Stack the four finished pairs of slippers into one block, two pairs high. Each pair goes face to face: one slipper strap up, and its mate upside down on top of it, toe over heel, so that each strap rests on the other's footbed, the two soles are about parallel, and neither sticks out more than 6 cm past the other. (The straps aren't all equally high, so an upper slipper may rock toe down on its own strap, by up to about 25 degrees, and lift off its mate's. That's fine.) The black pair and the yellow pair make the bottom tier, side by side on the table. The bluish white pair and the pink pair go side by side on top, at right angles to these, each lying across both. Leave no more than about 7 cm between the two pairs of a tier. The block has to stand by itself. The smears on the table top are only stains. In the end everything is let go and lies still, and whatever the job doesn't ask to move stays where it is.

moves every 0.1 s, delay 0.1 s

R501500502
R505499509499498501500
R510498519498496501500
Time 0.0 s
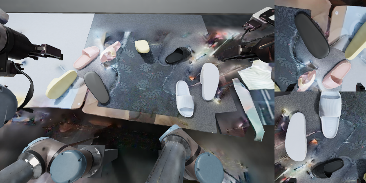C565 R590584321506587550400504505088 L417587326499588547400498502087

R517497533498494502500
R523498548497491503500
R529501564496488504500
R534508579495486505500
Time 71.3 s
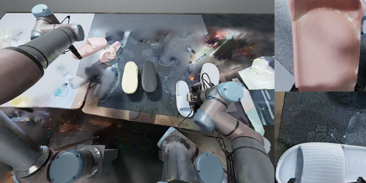C565 R584669313500596527500473596087 L393659396506600506566500425077

L645500501500534499490
L628500499500530499490
L655500488500536499490
L616500487500527499490
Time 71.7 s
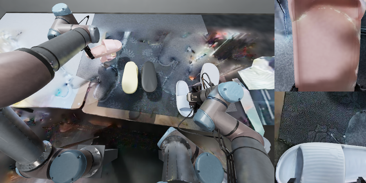C565 R584669313500596527500473596087 L420659397508600504548500412077

L638500475500533499490
L604500478500525499490
L620500468500530499490
L619500462500530499490
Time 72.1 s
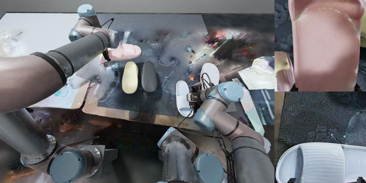C565 R584669313500596527500473596087 L451659392510600502524500403077

L605500463500527499490
L576500471500520500490
L547500481500513500490
L525500489500507500490
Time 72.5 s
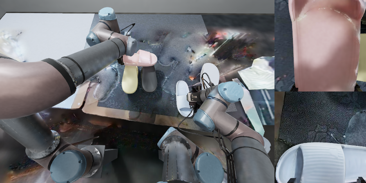C565 R584669313500596527500473596087 L477659384510599500501500400077

L512500495500503500490
L505500498
L502500499
hold
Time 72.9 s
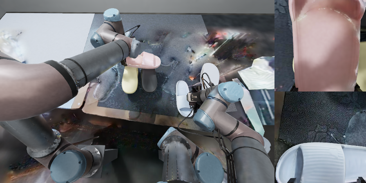C565 R584669313500596527500473596087 L480659382510599499498500400077

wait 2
R500506502 L500503500
R500512503 L500507500500500498490
R500517505 L500509501
R499521505 L500512501500500497490
R499519505 L499512501500499497490
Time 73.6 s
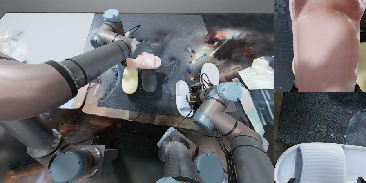C565 R584671314500596527500473596087 L480660382512599500498500400077

R500520505500501501500 L499513501500499497490
R500521505 L499513500500499497490
R500522505 L499514500500499497490
R500523506 L499514500500499496490
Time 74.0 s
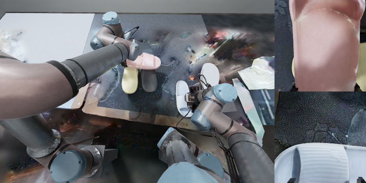C565 R584676315500596527501473596087 L480663382514599500499500400077

R499520505 L499512501500500497490
R499519505 L499514501
R499519505 L499516501
R499514504 L499513500
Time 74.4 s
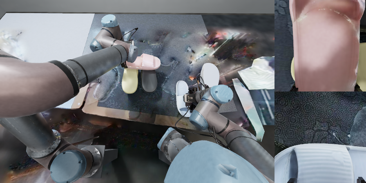C565 R584681317500596527501473596087 L480665382517599500499500400077

R500510502 L499510500
R500507501500500500460 L499507500500500500514
R500504501500500500460 L499506500500500500511
R500503500500500500460 L499504500500500500511
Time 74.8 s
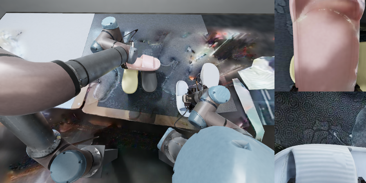C565 R584684317500596527501473596087 L480668382517598500499501400077

L499504500500500500511
R500501500500500500460 L499503500500500500511
R500501500500500500460 L499503500
R500494500500500500460 L495495500
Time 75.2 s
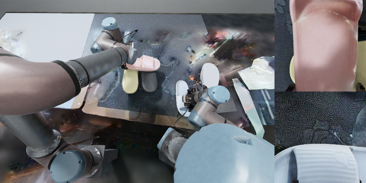C565 R584684318500596527501473596077 L480668382517598501499501400087

R500487500500500500460 L491488500
R500466500 L488468500
R500446501 L486447501
R499428494499492500490 L487438495500500500469
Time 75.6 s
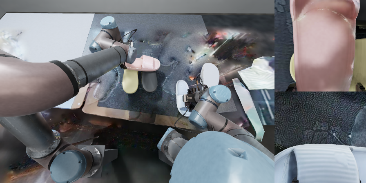C565 R584681317500596527501473596077 L479665382517598500499501400087

R498415486499483500490 L489436489500500500469
R497431486499484500490 L492451489500500500469
R496427481499479500490 L493453486
R496424478499476499490 L494454484500500500477
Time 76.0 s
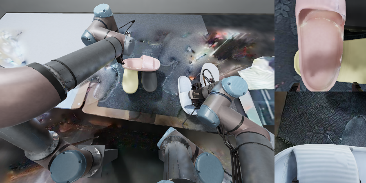C565 R583664315497597526492474596077 L476652380517599500499500400071

R497440482500480499490 L495464487500499500493
R498456487500485499490 L497473490
R498474492500492500490 L498484494
R499486496500496500490 L499491497
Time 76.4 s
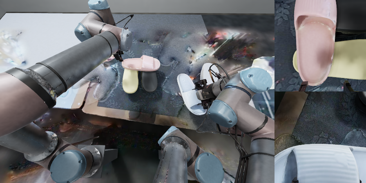C565 R583650311493597524476475594077 L475643377517598500499500400056

R500493499 L500495499
R500496500 L500497500
R501498500 L500498500
hold
